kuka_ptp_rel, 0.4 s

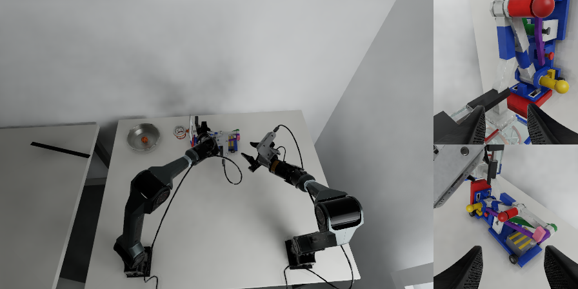R joints 7 86 -34 -61 -38 28, 361 -138 181, 69 61 -39, 71 -67 22, 56. L joints -43 117 -92 46 47 21, 452 52 166, 71 9 -70, -70 3 -71, 39. Camera -187 15 1029, 57 -2 -82, -4 -100 -1

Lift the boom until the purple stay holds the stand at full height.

R: PTP_REL {A1 0.11, A2 -0.05, A3 0.15, A4 0.31, A5 0.00, A6 -0.43}
R: GRIP(56.5)
L: PTP_REL {A1 -0.42, A2 4.48, A3 -2.15, A4 3.63, A5 -1.42, A6 6.85}
L: GRIP(39.1)
